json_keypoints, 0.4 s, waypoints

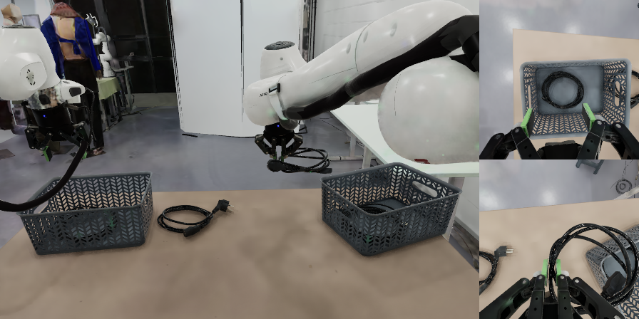R 732 -189 183, 33 -5 -94, -15 -99 0, 10. L 687 395 224, 23 4 -97, 14 -99 0, 80. Camera -131 -74 535, 93 0 -37, -1 -100 -3
{"right": {"points": [692.7, -182.2, 296.4, 734.6, -173.8, 183.2, 730.2, -203.4, 183.4]}, "left": {"points": [659.5, 390.3, 340.6, 694.6, 344.9, 223.8, 680.1, 444.2, 224.0]}}

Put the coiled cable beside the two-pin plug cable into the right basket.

{"right": {"points": [657.5, -337.4, 285.0, 698.4, -333.1, 171.8, 695.8, -353.0, 171.9]}, "left": {"points": [659.8, 390.1, 340.8, 694.7, 344.7, 223.9, 680.1, 444.3, 224.2]}}
